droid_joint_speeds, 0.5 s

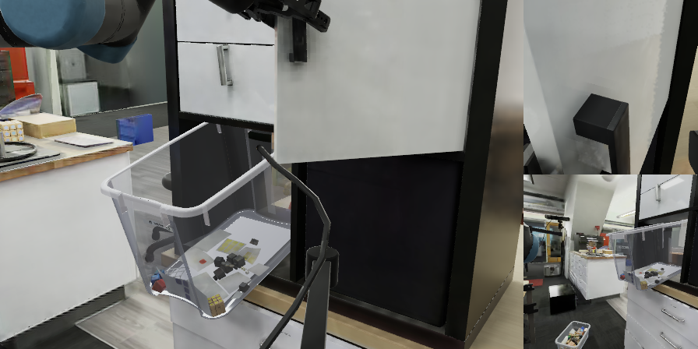R joints -237 -96 95 -147 -52 -21, 545 -324 564, 88 -24 -42, -26 -97 0, 85. Camera -113 -741 570, 77 57 -28, 59 -80 0

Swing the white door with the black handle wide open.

[-0.13, 0.00, -0.01, 0.04, 0.10, -0.08, 0.00]
